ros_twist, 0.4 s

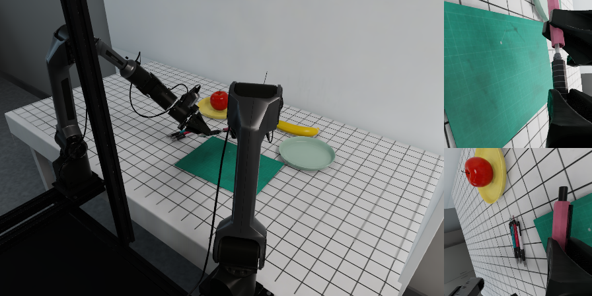R 403 27 103, 42 67 -61, -30 -53 -79, 13. L 320 71 113, 30 -77 -56, -15 -62 77, 13. Camera -351 -530 668, 64 51 -56, 63 -78 1

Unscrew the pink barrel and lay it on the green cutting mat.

right_twist: {linear: {x: -0.023, y: 0.008, z: 0.003}, angular: {x: 0.00, y: 0.00, z: 0.00}}
right_gripper: {position: 0.000}
left_twist: {linear: {x: 0.000, y: 0.000, z: 0.000}, angular: {x: 0.00, y: 0.00, z: 0.00}}
left_gripper: {position: 0.000}
